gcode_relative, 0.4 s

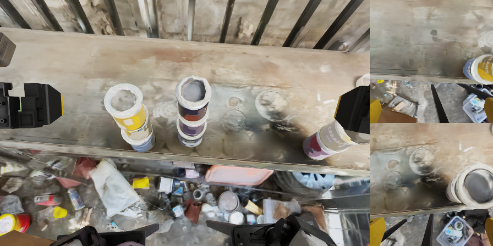R 197 -295 296, 54 -12 -83, -22 -98 -1, 94. L 256 277 257, 48 -8 -88, -6 -100 6, 94. Camera 70 16 571, 41 -4 -91, -5 -100 2

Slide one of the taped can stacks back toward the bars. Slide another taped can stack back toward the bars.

T1 G91 G1 X-36.7 Y-14.5 Z-32.3 A-3.5 B-6.6 C-5.7 S94.0
T2 G91 G1 X-9.6 Y0.7 Z-51.6 A-2.7 B-5.5 C-7.4 S94.0
